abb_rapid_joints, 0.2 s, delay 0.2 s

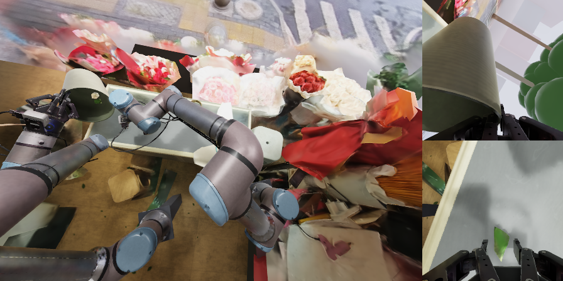R joints 127 -42 66 -114 -90 126, 537 269 27, 0 0 -100, 100 4 0, 45. L joints 111 -56 113 -239 -133 61, 621 487 297, 92 -38 2, 17 45 88, 6. Camera 205 46 773, 24 -16 -96, -22 -97 11
T_ROB_R: MoveAbsJ [127.3,-41.9,65.5,-113.9,-89.8,125.7], vmax, fine, tool0;
T_ROB_R: g_MoveTo 45.0;
T_ROB_L: MoveAbsJ [110.8,-55.6,112.6,-238.5,-132.7,60.7], vmax, fine, tool0;
T_ROB_L: g_MoveTo 5.8;

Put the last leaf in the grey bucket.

T_ROB_R: MoveAbsJ [127.2,-41.5,65.8,-114.6,-89.8,124.6], vmax, fine, tool0;
T_ROB_L: g_MoveTo 0.0;
